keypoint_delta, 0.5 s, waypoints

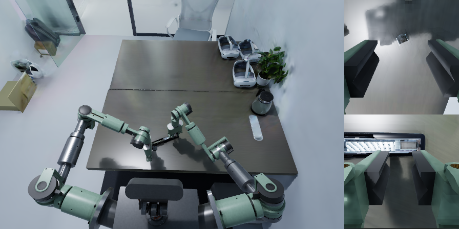R 29 1186 628, 2 99 15, 91 -8 40, 21. L -140 1208 490, 0 100 0, 6 0 -100, 47. Camera 1249, 1 83 56, 100 -1 0

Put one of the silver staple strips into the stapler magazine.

R509498497478497517500495527 L500500500500500496499500505
